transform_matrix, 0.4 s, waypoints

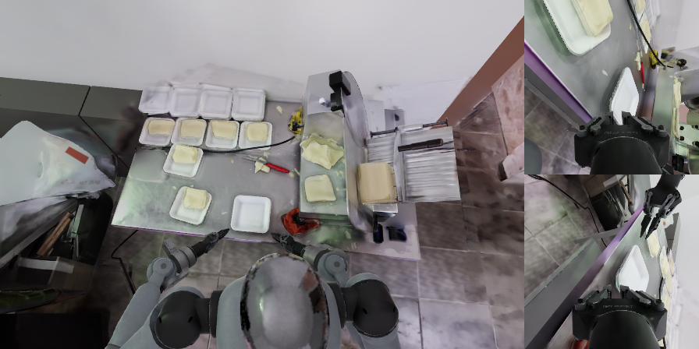R 268 -26 43, 53 61 -59, 49 35 80, 16. L 297 158 53, 55 -68 -49, 27 -40 87, 16. Camera -3 30 1306, 39 -2 -92, -6 -100 -1
right matrix: -0.692 0.491 0.528 0.268 0.712 0.348 0.609 -0.026 0.116 0.798 -0.591 0.043; gripper: 0.016
left matrix: 0.792 0.274 0.546 0.297 0.610 -0.402 -0.683 0.158 0.032 0.874 -0.485 0.053; gripper: 0.016

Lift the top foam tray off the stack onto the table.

right matrix: -0.692 0.492 0.528 0.268 0.712 0.348 0.609 -0.026 0.116 0.798 -0.591 0.043; gripper: 0.015
left matrix: 0.789 0.289 0.541 0.306 0.613 -0.403 -0.679 0.146 0.022 0.868 -0.496 0.037
